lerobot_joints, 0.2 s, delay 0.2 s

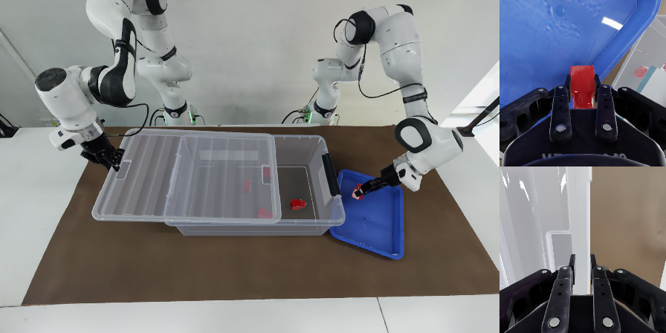R joints -4 -2 -7 -117 0 117 -7, 546 -506 192, 2 1 -100, -5 -100 -1, 21. L joints -9 17 16 -111 -39 117 11, 594 403 77, 0 -50 -87, 34 -82 47, 31. Camera 1050 -68 864, -60 4 -80, 3 100 3
{"right_j1.pos": -3.8, "right_j2.pos": -1.6, "right_j3.pos": -7.3, "right_j4.pos": -116.5, "right_j5.pos": -0.1, "right_j6.pos": 116.7, "right_j7.pos": -6.9, "right_grip.pos": 23, "left_j1.pos": -9.4, "left_j2.pos": 17.2, "left_j3.pos": 15.6, "left_j4.pos": -111.3, "left_j5.pos": -38.9, "left_j6.pos": 116.7, "left_j7.pos": 11.2, "left_grip.pos": 35}

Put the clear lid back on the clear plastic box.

{"right_j1.pos": -6.1, "right_j2.pos": -1.9, "right_j3.pos": -8.3, "right_j4.pos": -112.9, "right_j5.pos": -2.6, "right_j6.pos": 113.2, "right_j7.pos": -9.7, "right_grip.pos": 0, "left_j1.pos": -9.0, "left_j2.pos": 26.2, "left_j3.pos": 16.6, "left_j4.pos": -97.3, "left_j5.pos": -34.4, "left_j6.pos": 101.3, "left_j7.pos": -7.9, "left_grip.pos": 0}
